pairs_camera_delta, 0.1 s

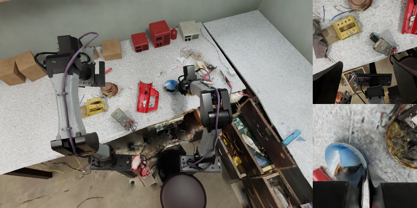R 130 -90 1045, -11 -10 99, 67 73 15, 6. L -273 -85 740, 2 -2 100, 100 2 -2, 87. Camera 913, -1 -46 -89

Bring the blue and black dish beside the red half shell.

R: position x=-4 y=+2 z=+7 rotation rx=-0.1 ry=-1.6 rz=-0.9 grip=-6 | L: position x=+0 y=+0 z=+0
